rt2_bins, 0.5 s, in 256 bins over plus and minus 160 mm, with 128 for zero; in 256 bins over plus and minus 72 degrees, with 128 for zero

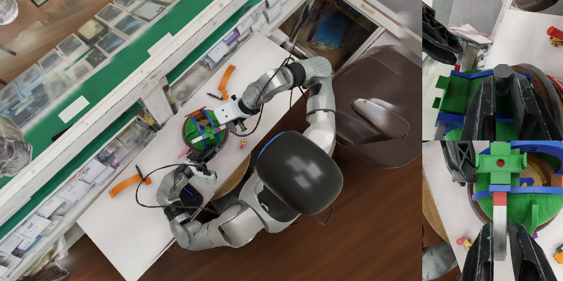R 227 -40 159, 13 49 -86, 97 -26 0, 12. L 204 29 114, -1 -99 -13, -40 12 -91, 11. Camera 82 155 919, 18 -16 -97, -67 -74 0

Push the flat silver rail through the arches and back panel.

0 129 133 129 128 128 128 229 128 128 128 128 128 128 255
